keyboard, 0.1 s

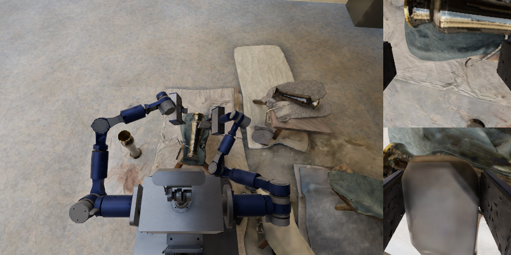R 92 1089 645, -35 88 34, -4 34 -94, 50. L -64 983 642, 26 93 25, 2 26 -97, 76. Camera 1502, -1 87 50, 100 1 0

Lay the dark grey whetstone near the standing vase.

R> a6 r3 w2 q1 j1 x41 L> d1
